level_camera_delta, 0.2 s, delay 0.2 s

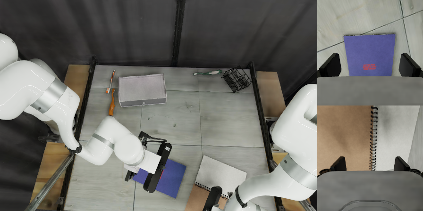R 287 922 -2, 16 91 38, 35 -41 84, 89. L -73 854 158, 2 100 5, 39 -6 92, 89. Camera 984, 1 90 44, 100 -1 0

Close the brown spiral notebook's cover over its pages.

R480518414520499491500 L500500500500500500500
